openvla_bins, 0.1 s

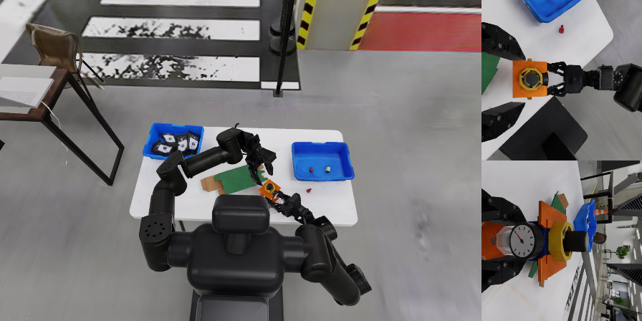R 140 174 1343, -70 -40 59, 67 -64 36, 44. L 117 90 1231, 37 74 57, -69 63 -37, 68. Camera 1323, -1 -50 -86

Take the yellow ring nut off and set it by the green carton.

129 128 128 128 128 128 0 128 128 128 128 128 128 166
